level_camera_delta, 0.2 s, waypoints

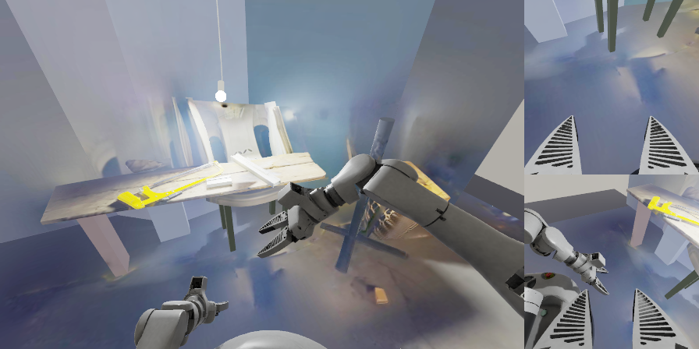R 1 506 408, -69 72 3, 5 0 100, 74. L -197 840 390, 2 86 51, 100 -2 -1, 119. Base. Camera 591, 0 55 83, 100 0 0

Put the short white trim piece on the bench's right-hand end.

R500500500500500500501 L500500500500500500499 B509500504
